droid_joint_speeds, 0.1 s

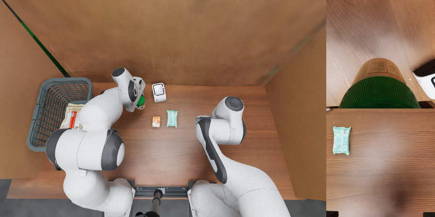R joints -1 -38 0 -160 1 121 44, 326 -249 320, -2 2 -100, 0 -100 -2, 78. L joints -9 12 2 -128 -24 134 -16, 517 150 199, -9 -27 -96, 95 -32 0, 67. Camera 63 11 1179, 38 -1 -92, 2 -100 2

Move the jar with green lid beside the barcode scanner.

[0.00, 0.00, 0.00, 0.00, 0.00, 0.00, 0.00, 0.00, -0.04, 0.66, -0.16, 0.18, -0.24, 0.45, 0.20, 0.66]
